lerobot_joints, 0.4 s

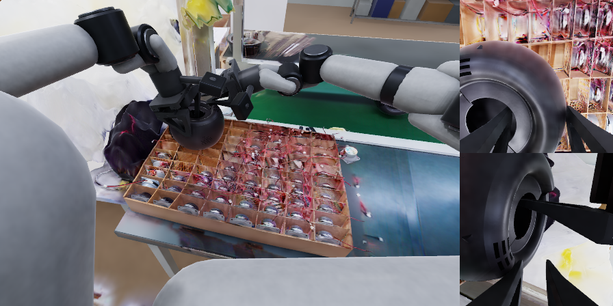R joints -60 22 -56 -73 -35 -48 -12, 540 112 159, 7 91 -40, 1 40 91, 21. L joints -55 66 -45 -124 4 27 -81, 464 149 136, -4 -25 -97, -97 26 -3, 49. Torso joints 480. Base. Camera 62 60 459, 70 0 -72, -1 -100 -1
{"right_j1.pos": -59.9, "right_j2.pos": 22.5, "right_j3.pos": -56.0, "right_j4.pos": -73.3, "right_j5.pos": -35.0, "right_j6.pos": -48.3, "right_j7.pos": -12.0, "right_grip.pos": 23, "left_j1.pos": -54.6, "left_j2.pos": 66.5, "left_j3.pos": -44.5, "left_j4.pos": -124.1, "left_j5.pos": 4.0, "left_j6.pos": 27.0, "left_j7.pos": -81.2, "left_grip.pos": 54, "t1.pos": 480.0, "forward.pos": 0.0, "left.pos": 0.0, "turn_left.pos": 0.0}

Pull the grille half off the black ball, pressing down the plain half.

{"right_j1.pos": -59.9, "right_j2.pos": 22.4, "right_j3.pos": -56.2, "right_j4.pos": -73.1, "right_j5.pos": -35.0, "right_j6.pos": -48.4, "right_j7.pos": -12.4, "right_grip.pos": 25, "left_j1.pos": -56.6, "left_j2.pos": 69.6, "left_j3.pos": -47.3, "left_j4.pos": -128.5, "left_j5.pos": 6.8, "left_j6.pos": 28.9, "left_j7.pos": -78.7, "left_grip.pos": 11, "t1.pos": 480.0, "forward.pos": 0.0, "left.pos": 0.0, "turn_left.pos": 0.0}
